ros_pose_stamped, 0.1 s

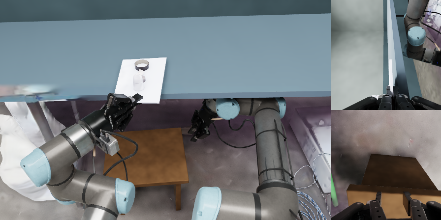R 589 -257 344, 4 46 -89, -99 10 0, 40. L 456 -30 731, 51 -86 0, 0 0 -100, 5. Camera -109 38 1233, 69 -18 -70, -28 -96 -3
right_pose: {position: {x: 0.5885, y: -0.2569, z: 0.3445}, orientation: {x: -0.650, y: 0.722, z: 0.159, w: 0.174}}
right_gripper: {position: 0.0396}
left_pose: {position: {x: 0.4560, y: -0.0302, z: 0.7308}, orientation: {x: -0.186, y: 0.682, z: -0.681, w: 0.189}}
left_gripper: {position: 0.0051}

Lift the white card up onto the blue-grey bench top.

right_gripper: {position: 0.0390}
left_pose: {position: {x: 0.4633, y: -0.0335, z: 0.7280}, orientation: {x: -0.189, y: 0.681, z: -0.680, w: 0.193}}
left_gripper: {position: 0.0003}
